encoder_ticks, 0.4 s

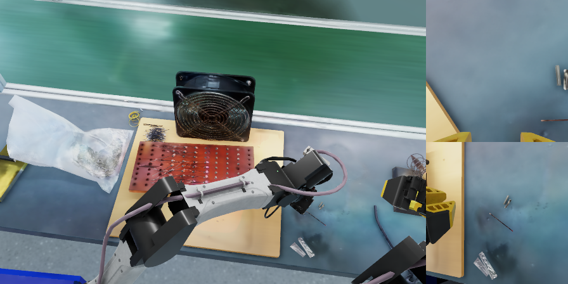R joints -49 99 96 -90 -40 -42, 279 -385 226, 47 46 -76, 0 -86 -52, 94. L joints -55 126 101 -34 -11 -16, 346 -195 85, 46 -30 -83, -57 -82 -2, 24. Camera -116 -44 968, 54 7 -84, 13 -99 0
1489,3179,3141,1027,1588,1572,94,1427,3481,3201,1662,1922,1867,24

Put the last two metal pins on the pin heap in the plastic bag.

1489,3179,3141,1027,1588,1572,94,1402,3531,3243,1661,1926,1856,23
